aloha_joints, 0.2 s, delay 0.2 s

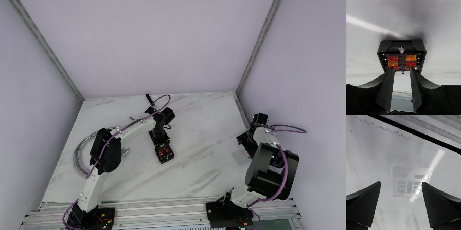R joints -28 90 56 -38 12 42, 267 -460 59, 16 -33 -93, -95 -32 -5, 79. L joints -43 133 115 -70 -1 -66, 307 -14 53, 3 0 -100, 39 -92 1, 31. Camera -91 -61 842, 62 -2 -78, -5 -100 -1
[-0.750, 2.326, 2.002, -1.228, -0.026, -1.149, 0.37, -0.494, 1.578, 0.983, -0.666, 0.211, 0.739, 0.94]

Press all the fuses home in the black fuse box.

[-0.759, 2.309, 1.959, -1.195, -0.033, -1.173, 0.37, -0.494, 1.578, 0.983, -0.666, 0.211, 0.739, 0.95]
